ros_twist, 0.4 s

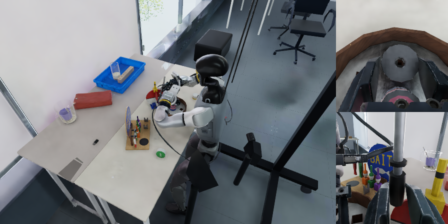R 302 -120 159, 49 87 9, 87 -49 4, 17. L 213 -115 88, -9 -67 -74, -99 10 3, 40. Camera -102 813 966, 26 -66 -70, -93 -38 1

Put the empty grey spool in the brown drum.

right_twist: {linear: {x: 0.000, y: 0.000, z: 0.000}, angular: {x: 0.00, y: 0.00, z: 0.00}}
right_gripper: {position: 0.000}
left_twist: {linear: {x: 0.000, y: 0.000, z: -0.012}, angular: {x: 0.00, y: 0.00, z: 0.00}}
left_gripper: {position: 0.000}
